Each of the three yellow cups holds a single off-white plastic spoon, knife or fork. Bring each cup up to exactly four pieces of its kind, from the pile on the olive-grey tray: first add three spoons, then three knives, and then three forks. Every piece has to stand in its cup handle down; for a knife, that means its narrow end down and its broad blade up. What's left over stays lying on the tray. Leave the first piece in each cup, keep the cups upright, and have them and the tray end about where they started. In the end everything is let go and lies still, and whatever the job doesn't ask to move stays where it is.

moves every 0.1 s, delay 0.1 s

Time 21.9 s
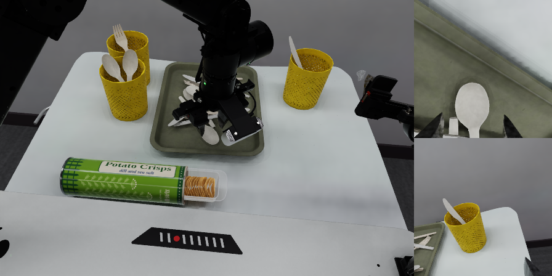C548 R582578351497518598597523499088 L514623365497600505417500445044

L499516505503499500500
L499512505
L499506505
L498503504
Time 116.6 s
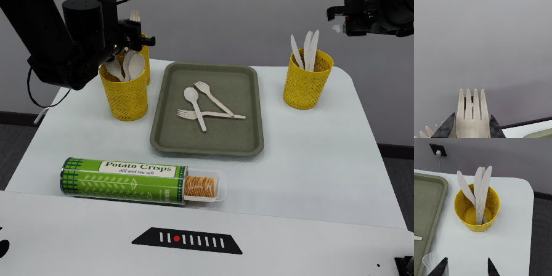C548 R571569375490572569599501514030 L470594422527514595596499473025

L500501500499500501506
hold
hold
hold
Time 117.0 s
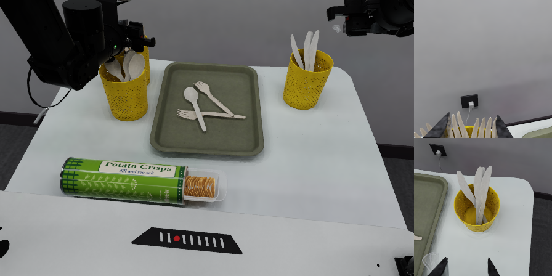C548 R571569375490572569599501514030 L470595422527515595596499473033

L498493492499500501500
L495487484497500501500
L494480477496500501500
L494479473494500501500
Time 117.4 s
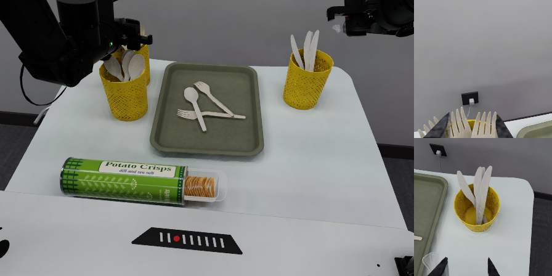C548 R571569375490572569599501514030 L469591418527518595596499473033

L500485477490500499500
L506492482487499497500
L513503488483498495500
L517507492481497493500
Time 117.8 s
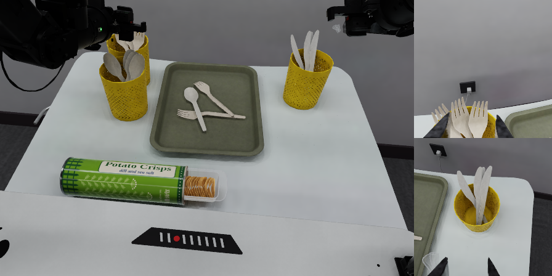C548 R571569375490572569599501514030 L469585410527528592596495473033

L520509496480495492500
L521510498480494492500
L522511498480494493500
L521512498479493493500
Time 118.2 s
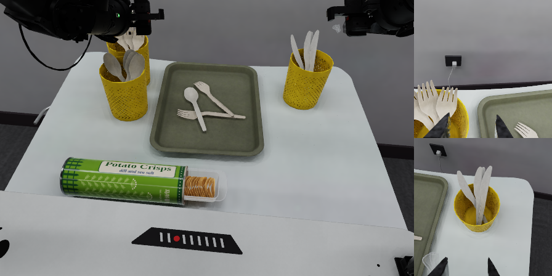C548 R571569375490572569599501514030 L478586409527546584596481480033

L521515497479493493512
L520515497479492493512
L519516497479492494508
L519516497479491495500
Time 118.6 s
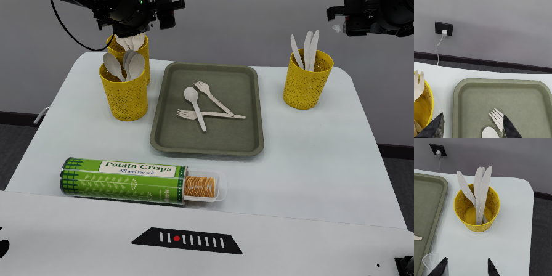C548 R571569375490572569599501514030 L487590408526564572595469493044

L519518496479491495500
L518519496479491496500
L517520496479490496500
L517520495479490496500
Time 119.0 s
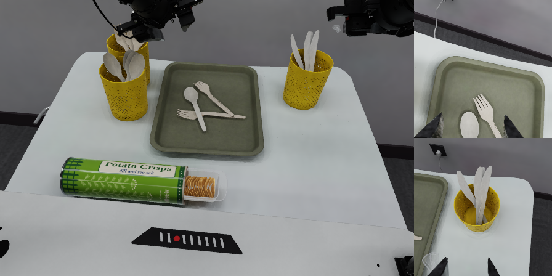C548 R571569375490572569599501514030 L494595408523578558593464512045

L517521494479490497500
L517521494479490498500
L516522494479489499500
L513521493481490499500
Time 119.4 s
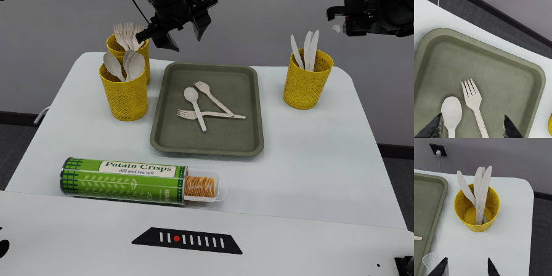C548 R571569375490572569599501514030 L502601407521589540589466531045

L507516493486492500500
L505513494489494500500
L506512496490494500500
L507512496490495501500
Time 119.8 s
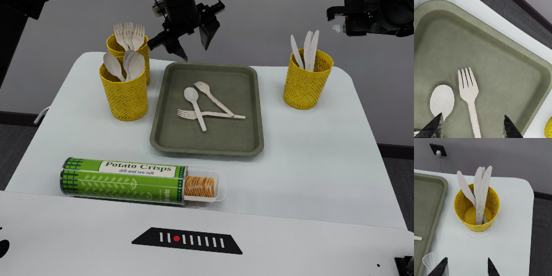C548 R571569375490572569599501514030 L506606406519595527585471544045

L505511495491495501500
L502508495494497501500
L501507495494497501500
L503507497494497501500
